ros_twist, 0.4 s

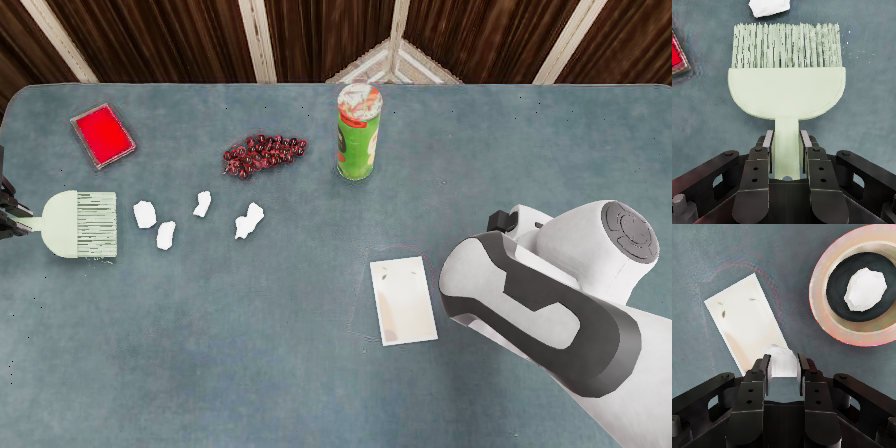R 393 -158 96, -1 28 -96, -21 -94 -27, 22. L 457 561 106, 4 -14 -99, -96 -27 0, 21. Camera 204 20 859, 36 3 -93, 9 -100 0

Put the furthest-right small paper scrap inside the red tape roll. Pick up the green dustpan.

right_twist: {linear: {x: 0.119, y: -0.105, z: -0.028}, angular: {x: -0.61, y: -0.05, z: -0.04}}
right_gripper: {position: 0.000}
left_twist: {linear: {x: 0.000, y: 0.000, z: 0.000}, angular: {x: 0.00, y: 0.00, z: 0.00}}
left_gripper: {position: 0.000}
